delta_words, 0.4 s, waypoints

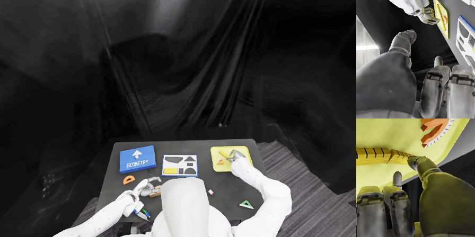R 352 1197 651, -30 89 34, -75 0 -66, 24, tips -44 -80 198, -42 -110 197, -22 -77 99, -3 -78 93, 16 -85 82. L -144 1060 383, 95 30 6, -20 44 88, 55, tips -55 61 200, -55 126 199, -28 75 100, -8 77 94, 9 86 86. Camera 1231, -2 75 66, 100 3 0

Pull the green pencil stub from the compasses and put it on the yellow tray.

R right 1 up 6 tipaway 0 open 2t500500500i500500500 L left 35 down 28 near 44 tipaway 13 cw 19 tipleft 23 open 3t500501500i500499500r500500500
